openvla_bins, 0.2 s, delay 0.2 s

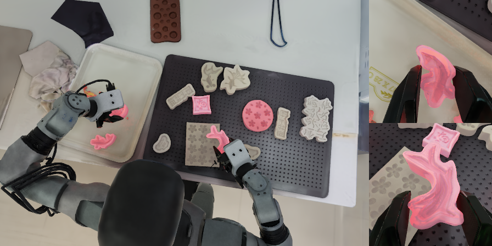R 114 64 701, -41 -56 72, 86 -51 10, 43. L -200 -30 722, 47 8 88, 26 94 -23, 30. Camera 774, 0 -22 -98

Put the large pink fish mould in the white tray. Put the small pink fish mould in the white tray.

117 122 131 126 128 123 75 122 128 128 128 128 123 46
